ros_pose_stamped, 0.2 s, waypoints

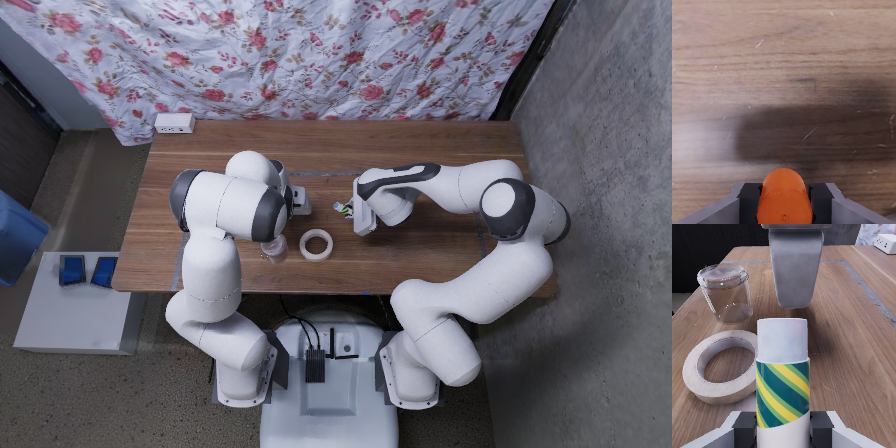R 438 -62 107, 0 71 -70, 100 0 0, 26. L 449 165 54, -1 0 -100, 0 -100 0, 25. Camera -198 -36 1257, 46 1 -89, 1 -100 -1
right_pose: {position: {x: 0.4379, y: -0.0616, z: 0.1067}, orientation: {x: -0.653, y: -0.653, z: -0.273, w: 0.271}}
right_gripper: {position: 0.0259}
left_pose: {position: {x: 0.4495, y: 0.1647, z: 0.0541}, orientation: {x: -1.000, y: 0.000, z: 0.003, w: 0.001}}
left_gripper: {position: 0.0253}

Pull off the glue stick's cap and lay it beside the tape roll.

right_pose: {position: {x: 0.4379, y: -0.0616, z: 0.1067}, orientation: {x: -0.653, y: -0.653, z: -0.273, w: 0.270}}
right_gripper: {position: 0.0154}
left_pose: {position: {x: 0.4527, y: 0.1689, z: 0.0320}, orientation: {x: -1.000, y: 0.000, z: 0.001, w: -0.001}}
left_gripper: {position: 0.0148}
